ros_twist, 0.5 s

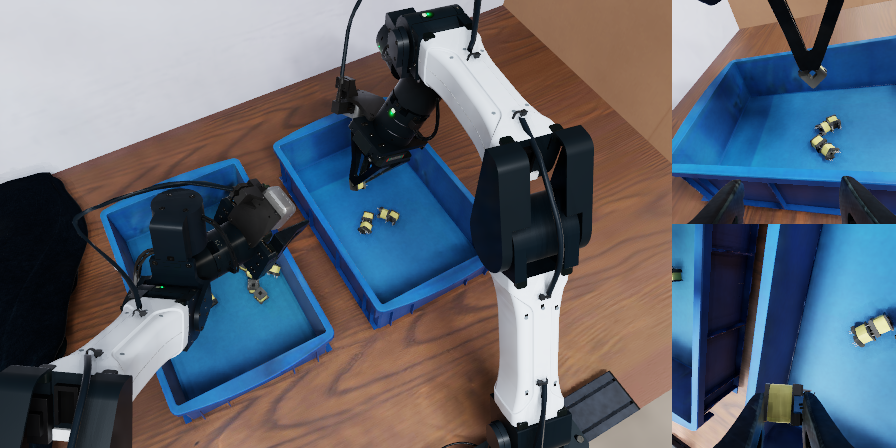R 411 -249 173, 7 46 -89, 17 -88 -44, 15. L 402 -130 166, 27 -92 -29, -95 -20 -24, 45. Camera -16 12 834, 47 -24 -85, -46 -89 0

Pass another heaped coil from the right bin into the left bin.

right_twist: {linear: {x: 0.001, y: 0.000, z: -0.001}, angular: {x: 0.00, y: 0.01, z: -0.01}}
right_gripper: {position: 0.009}
left_twist: {linear: {x: 0.011, y: -0.113, z: -0.005}, angular: {x: -0.27, y: -0.01, z: -0.12}}
left_gripper: {position: 0.046}
